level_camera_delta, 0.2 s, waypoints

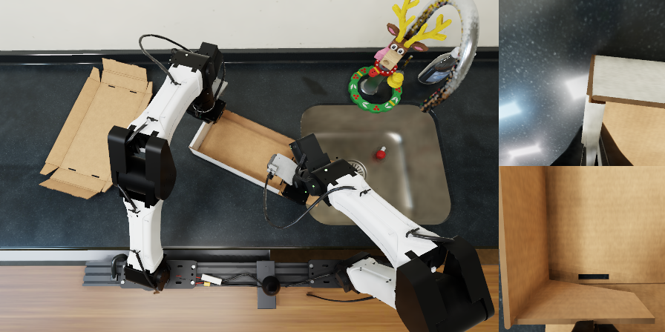R 101 742 149, -29 95 11, 43 2 90, 0. L -130 730 346, -4 100 -2, 90 3 -44, 8. Camera 780, -1 96 26, 100 1 0

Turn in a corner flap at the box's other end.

R500459515503504501500 L498502499499499501492
